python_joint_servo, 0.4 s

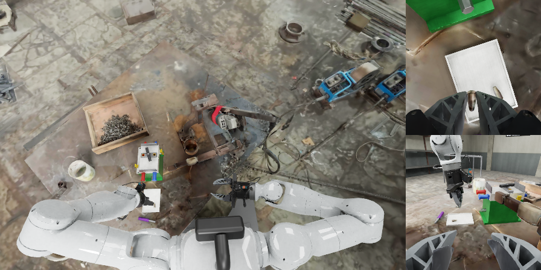R joints -17 -11 -31 -130 48 -20 15, 232 -20 200, 16 96 -25, 99 -16 0, 42. L joints 118 34 -63 -130 -105 13 12, 223 332 67, 14 -8 -99, -35 -94 3, 9. Camera 51 39 1213, 41 -2 -91, -5 -100 -1
right.servo_j([-0.293, -0.185, -0.546, -2.276, 0.830, -0.355, 0.261])
right.gripper.move(0.042)
left.servo_j([2.053, 0.602, -1.100, -2.263, -1.840, 0.228, 0.211])
left.gripper.move(0.009)

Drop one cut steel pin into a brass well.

left.servo_j([1.673, 0.676, -0.550, -2.122, -1.502, -0.464, -0.296])
left.gripper.move(0.000)
